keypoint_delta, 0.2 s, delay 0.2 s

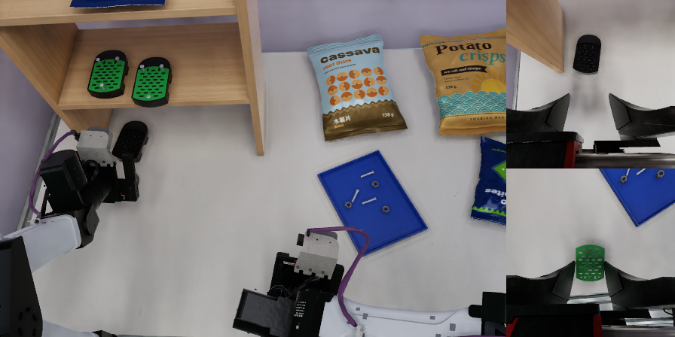R 25 796 173, 7 71 70, 97 10 -20, 60. L -360 802 411, 5 56 83, 100 4 -8, 80. Camera 852, -7 88 46, 100 8 0

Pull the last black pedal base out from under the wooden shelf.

R500500500540504492460496508 L496513500501486508509494506
